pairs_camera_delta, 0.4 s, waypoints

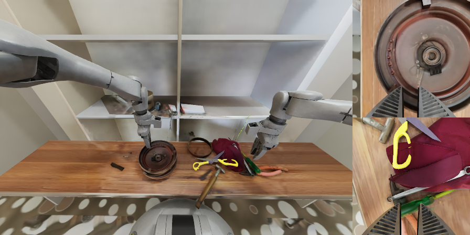R 439 213 608, 0 84 55, 25 -53 81, 29. L -172 172 684, 1 83 56, 3 56 -83, 23. Base. Camera 633, 0 -84 -55

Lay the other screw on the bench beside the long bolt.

R: rotation rx=+0.1 ry=+0.1 rz=+0.0 grip=+1 | L: position x=+30 y=+57 z=+20 rotation rx=-1.0 ry=-0.6 rz=+0.2 grip=+1 | base forward=+0 left=+0 turn_left=+0.0
